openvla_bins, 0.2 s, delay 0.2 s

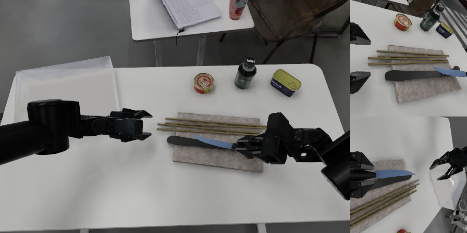R 194 88 802, -73 9 68, 32 -83 45, 19. L -90 27 869, 65 2 76, -6 100 3, 47. Camera 873, 0 -47 -88

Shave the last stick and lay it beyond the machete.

121 136 143 127 124 119 0 119 124 115 127 128 128 168
